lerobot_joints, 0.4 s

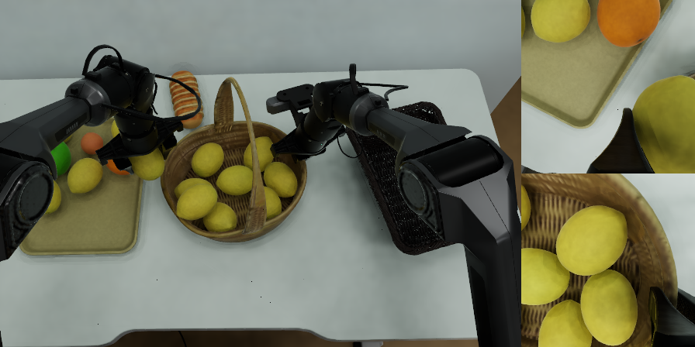R joints 20 138 -98 9 45 -9, 454 -97 69, 10 14 -99, 38 -92 -9, 8. L joints -19 125 -90 7 59 -54, 411 186 130, 4 8 -100, 50 -86 -5, 56. Camera -1 6 849, 47 -3 -88, -2 -100 2
{"right_j1.pos": 19.7, "right_j2.pos": 138.3, "right_j3.pos": -97.7, "right_j4.pos": 9.5, "right_j5.pos": 44.5, "right_j6.pos": -9.1, "right_grip.pos": 8, "left_j1.pos": -19.5, "left_j2.pos": 124.5, "left_j3.pos": -90.3, "left_j4.pos": 7.0, "left_j5.pos": 58.8, "left_j6.pos": -54.4, "left_grip.pos": 56}

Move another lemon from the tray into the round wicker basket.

{"right_j1.pos": 19.5, "right_j2.pos": 138.3, "right_j3.pos": -96.6, "right_j4.pos": 9.3, "right_j5.pos": 44.9, "right_j6.pos": -9.2, "right_grip.pos": 0, "left_j1.pos": -27.3, "left_j2.pos": 137.3, "left_j3.pos": -106.8, "left_j4.pos": 10.4, "left_j5.pos": 63.3, "left_j6.pos": -59.6, "left_grip.pos": 40}
